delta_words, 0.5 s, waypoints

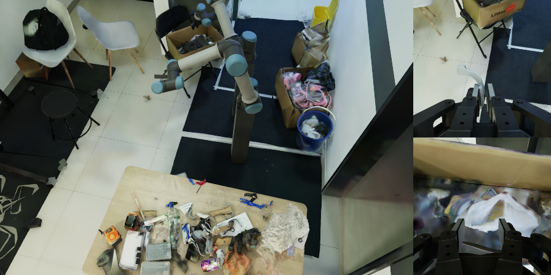R -118 1947 2584, -22 94 27, 77 0 63, 40. L -289 1609 1503, 4 71 71, 100 -1 -5, 8. Camera 1887, 0 83 56, 100 0 0

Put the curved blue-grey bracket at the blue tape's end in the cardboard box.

R right 0 tipaway 0 close 1 L right 15 up 24 away 92 tipaway 5 cw 8 close 8
